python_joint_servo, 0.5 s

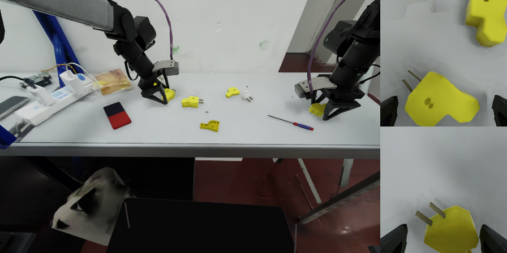R joints 3 120 81 -51 1 -86, 378 -382 20, 0 -1 -100, 100 -2 0, 66. L joints -25 143 117 -50 26 58, 452 111 24, 1 -49 -87, -100 -6 2, 88. Camera -6 4 338, 69 3 -72, 3 -100 -2
right.servo_j([0.054, 2.091, 1.411, -0.896, 0.012, -1.492])
right.gripper.move(0.066)
left.servo_j([-0.433, 2.502, 2.040, -0.868, 0.452, 1.020])
left.gripper.move(0.088)

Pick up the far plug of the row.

right.servo_j([0.054, 2.091, 1.420, -0.887, 0.012, -1.493])
right.gripper.move(0.067)
left.servo_j([-0.433, 2.515, 2.044, -0.854, 0.449, 1.009])
left.gripper.move(0.089)
